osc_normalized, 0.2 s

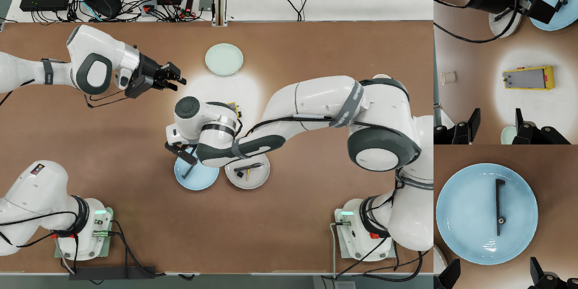R 252 99 95, 0 0 -100, 54 84 0, 89. L 438 159 265, 2 -71 -71, -1 71 -71, 50. Camera -91 17 1055, 35 1 -94, 0 -100 -1

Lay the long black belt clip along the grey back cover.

[-0.003, 0.001, 0.002, 0.000, 0.000, 0.000, -1.00, -0.003, 0.008, 0.001, 0.000, 0.000, 0.000, -0.13]
